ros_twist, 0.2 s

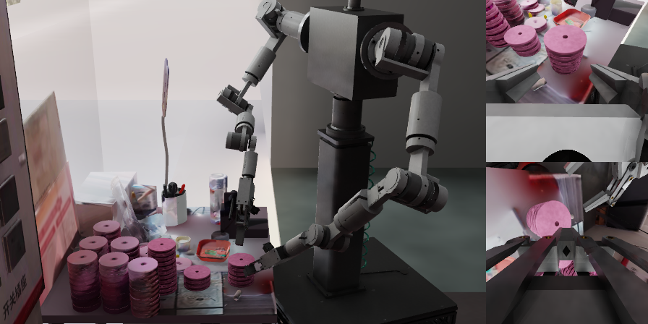R 377 101 137, 35 55 -76, 41 64 65, 0. L 357 206 84, 19 -72 -67, -97 -26 0, 74. Camera 949 1670 1020, -33 -88 -34, -94 35 0

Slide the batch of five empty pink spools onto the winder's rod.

right_twist: {linear: {x: 0.005, y: 0.004, z: -0.009}, angular: {x: 0.00, y: 0.00, z: 0.00}}
right_gripper: {position: 0.000}
left_twist: {linear: {x: 0.000, y: -0.009, z: -0.008}, angular: {x: 0.00, y: 0.00, z: 0.00}}
left_gripper: {position: 0.073}
